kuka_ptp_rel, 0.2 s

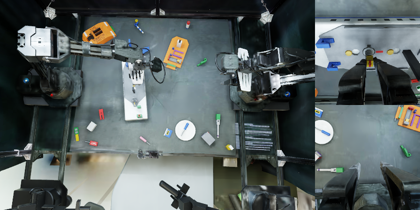R joints 1 -51 43 0 69 2, -5 -265 247, -1 47 -88, 100 0 -1, 33. L joints 8 18 11 0 71 0, 57 112 70, -3 18 -98, -99 -14 0, 10. Camera -248 -16 963, 18 0 -98, 3 -100 0

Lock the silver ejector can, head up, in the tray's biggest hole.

R: GRIP(33.6)
L: PTP_REL {A1 0.21, A2 0.22, A3 -0.30, A4 -0.44, A5 0.40, A6 -2.38}
L: GRIP(0.0)
